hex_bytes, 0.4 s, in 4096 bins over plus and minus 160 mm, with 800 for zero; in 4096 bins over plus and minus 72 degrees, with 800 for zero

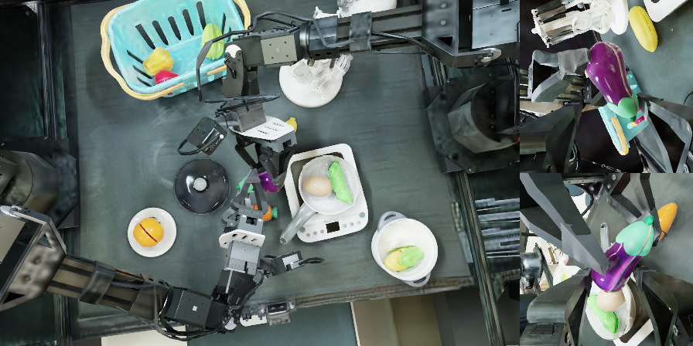R 19 580 71, 19 57 -80, -54 75 40, 40. L -18 573 65, 20 29 94, -27 94 -23, 55. Camera 712, 0 99 14, 100 0 0

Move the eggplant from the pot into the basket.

7F97FC7F880080080070481D81F7E0808809810238
